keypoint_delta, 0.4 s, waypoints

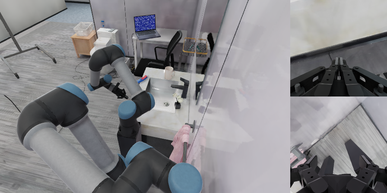R 88 679 135, -1 100 0, -80 -1 -60, 85. L -187 1137 1181, 81 53 -25, -39 18 -90, 1. Camera 1557, 0 69 72, 100 0 0

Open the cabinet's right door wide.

R500500500 L510580356539421509530428503
